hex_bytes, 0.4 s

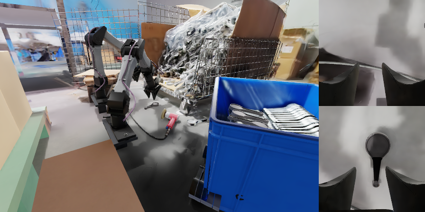R -58 363 1032, 25 90 35, 75 4 -65, 53. L -196 260 1187, 41 88 25, 51 0 -86, 41. Camera 438, 0 39 92, 100 0 0

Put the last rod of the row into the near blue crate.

67E8709C07816FE7CE60780080080080080080084B
